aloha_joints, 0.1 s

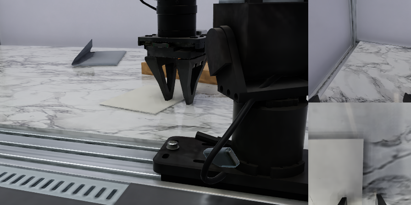R joints 34 93 49 -48 0 48, 202 -262 15, -2 -1 -100, -25 -97 1, 29. L joints -5 88 12 67 -22 -5, 357 434 127, 94 30 -14, 31 -95 1, 94. Camera -315 -401 161, 91 31 -29, 32 -95 -2
[-0.083, 1.534, 0.202, 1.162, -0.392, -0.086, 1.00, 0.602, 1.615, 0.849, -0.834, -0.007, 0.844, 0.31]

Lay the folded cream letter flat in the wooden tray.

[-0.083, 1.534, 0.202, 1.162, -0.392, -0.086, 1.00, 0.602, 1.615, 0.849, -0.833, -0.007, 0.844, 0.27]
